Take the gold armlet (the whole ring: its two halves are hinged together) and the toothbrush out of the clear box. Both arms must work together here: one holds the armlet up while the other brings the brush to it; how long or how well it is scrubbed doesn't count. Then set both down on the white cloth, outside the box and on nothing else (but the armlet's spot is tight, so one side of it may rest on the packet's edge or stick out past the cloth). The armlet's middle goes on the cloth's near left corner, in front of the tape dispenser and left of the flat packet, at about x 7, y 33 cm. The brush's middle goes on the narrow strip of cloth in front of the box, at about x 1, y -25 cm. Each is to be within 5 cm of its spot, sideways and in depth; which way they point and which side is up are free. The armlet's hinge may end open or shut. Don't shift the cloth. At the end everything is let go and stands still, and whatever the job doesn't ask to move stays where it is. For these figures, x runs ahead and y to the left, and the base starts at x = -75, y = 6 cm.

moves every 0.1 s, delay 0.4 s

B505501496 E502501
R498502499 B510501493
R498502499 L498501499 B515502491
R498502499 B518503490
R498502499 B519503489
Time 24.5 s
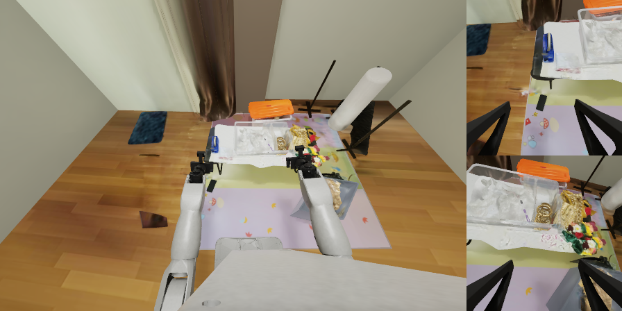C557 R589683366511561578598482500089e580654215 L442687361493564577599511500090e452654212 E500555

R498502499 B519504489
B520504489
B520504489
B520504489
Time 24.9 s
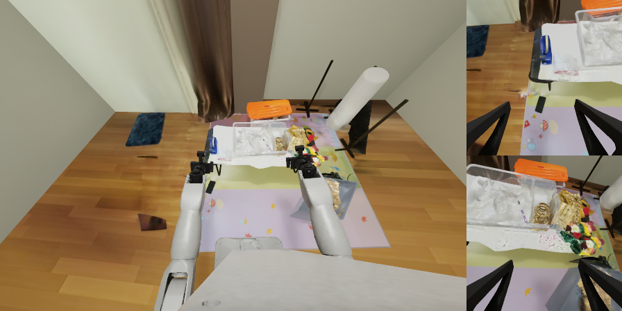C557 R589683366511561578598482500089e580654215 L442687361493564577599511500090e452654211 E500555

B520504489
B519504489
B519504490
B519504490
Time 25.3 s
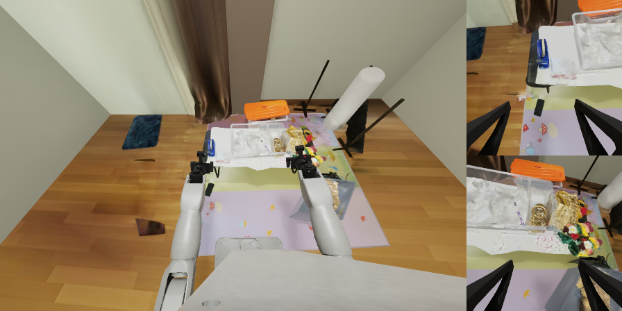C557 R589683366511561578598482500089e580654215 L442687361493564577599511500090e452654211 E500555

B520504489
B520504489
B520504489
B520505489
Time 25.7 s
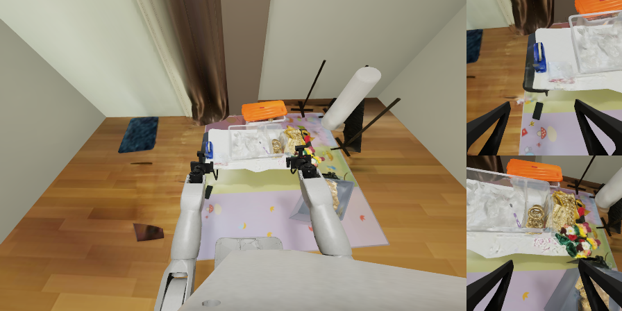C557 R589683366511561578598482500089e580654215 L442687361493564577599511500090e452654211 E500555

B519505489
B519505489
B519504490
B519504490
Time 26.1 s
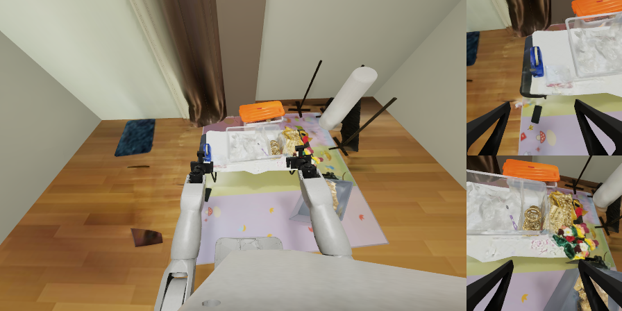C557 R589683366511561578598482500089e580654215 L442687361493564577599511500090e452654211 E500555

B520504489
B520504489
B520504489
B520504489
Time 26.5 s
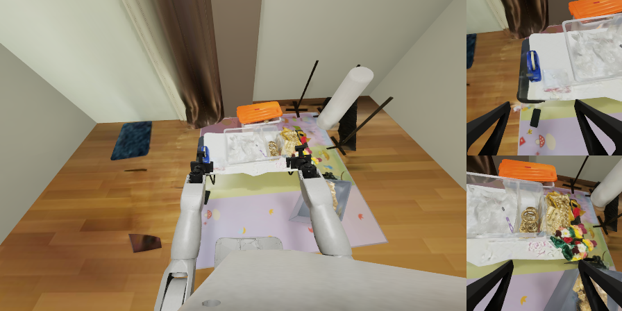C557 R589683366511561578598482500089e580654215 L442687361493564577599511500090e452654211 E500555

B519504489
B519504489
B519504489
B519504489
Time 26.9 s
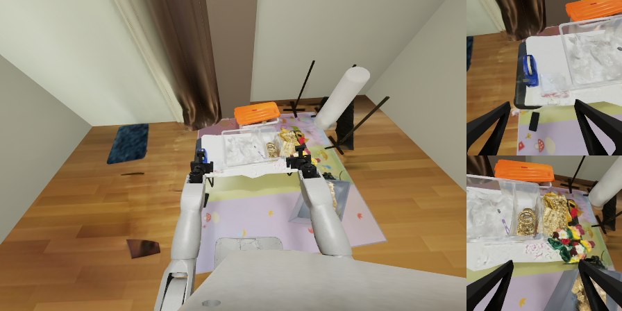C557 R589683366511561578598482500089e580654215 L442687361493564577599511500090e452654211 E500555

B520504490
B520504490
B520504489
B520504489
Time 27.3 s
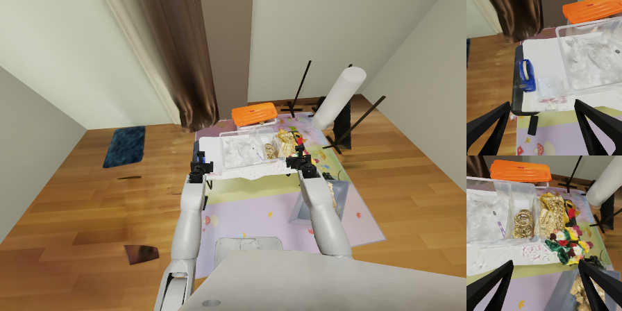C557 R589683366511561578598482500089e580654215 L442687361493564577599511500090e452654211 E500555

B519503489
B519503489
B519503490
B520503490
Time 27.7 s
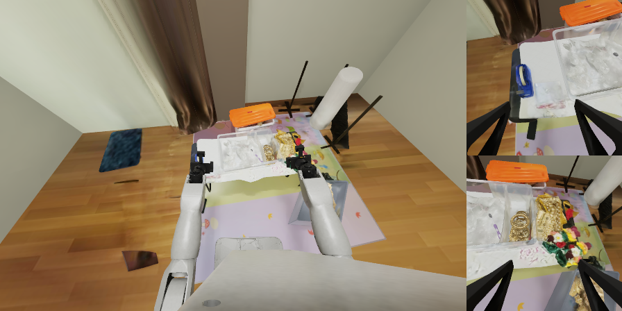C557 R589683366511561578598482500089e580654215 L442687361493564577599511500090e452654211 E500555

B520502489
B520502489
B520502489
B520501489
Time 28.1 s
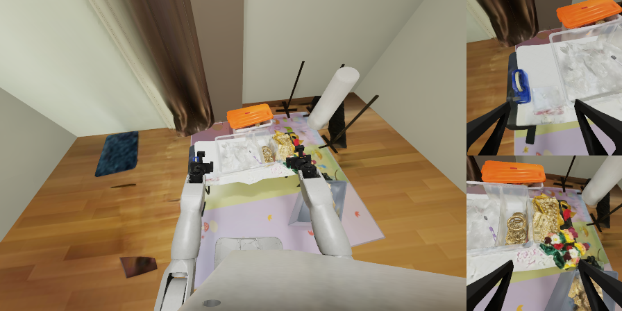C557 R589683366511561578598482500089e580654215 L442687361493564577599511500090e452654211 E500555

B520501489
B520501489
B520501489
B520501490
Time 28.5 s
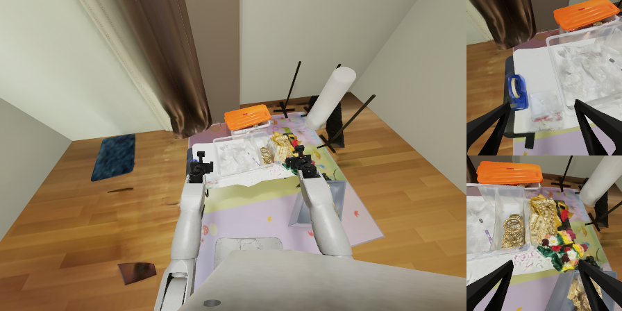C557 R589683366511561578598482500089e580654215 L442687361493564577599511500090e452654211 E500555

B520501490
B520501489
B520501489
B520501489
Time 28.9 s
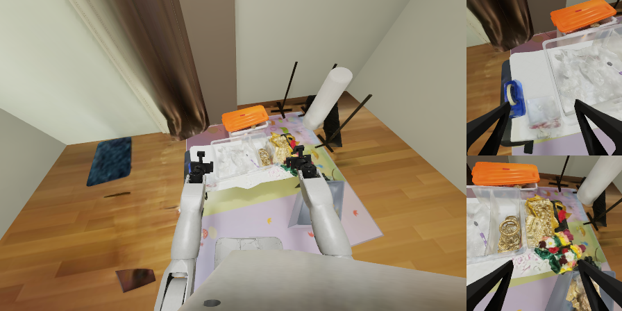C557 R589683366511561578598482500089e580654215 L442687361493564577599511500090e452654211 E500555

B520501489
B520501490
B520501489
B520501489
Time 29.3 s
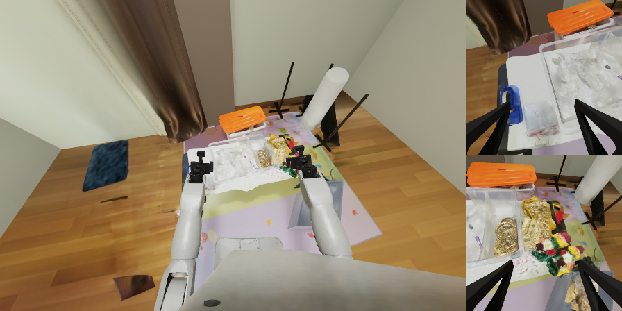C557 R589683366511561578598482500089e580654215 L442687361493564577599511500090e452654211 E500555

B520501489
B520501489
B520501490
B520501490
